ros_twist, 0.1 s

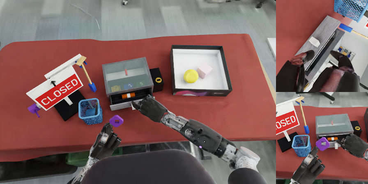R 399 -46 70, 73 49 -48, 12 60 79, 38, tips 19 9 142, 21 71 146, 4 36 88, -12 31 84, -31 31 83. L 280 60 214, 52 -39 76, 79 -13 -60, 2, tips 14 30 138, 12 57 142, 15 37 84, 30 31 80, 47 27 75. Camera 98 -6 766, 46 -7 -89, -16 -99 -1

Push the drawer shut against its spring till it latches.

right_twist: {linear: {x: -0.019, y: -0.022, z: -0.057}, angular: {x: -0.29, y: -0.34, z: 0.64}}
right_gripper: {position: 0.045}
right_thumb: {thumb_x: 0.000, thumb_y: 0.000, thumb_z: 0.000}
right_index: {index_x: 0.000, index_y: 0.000, index_z: 0.000}
right_middle: {middle_x: 0.000, middle_y: 0.000, middle_z: 0.000}
right_ring: {ring_x: 0.000, ring_y: 0.000, ring_z: 0.000}
right_little: {little_x: 0.000, little_y: 0.000, little_z: 0.000}
left_twist: {linear: {x: 0.000, y: 0.000, z: 0.000}, angular: {x: 0.00, y: 0.00, z: 0.00}}
left_gripper: {position: 0.000}
left_thumb: {thumb_x: 0.000, thumb_y: 0.000, thumb_z: 0.000}
left_index: {index_x: 0.000, index_y: 0.000, index_z: 0.000}
left_middle: {middle_x: 0.000, middle_y: 0.000, middle_z: 0.000}
left_ring: {ring_x: 0.000, ring_y: 0.000, ring_z: 0.000}
left_little: {little_x: 0.000, little_y: 0.000, little_z: 0.000}
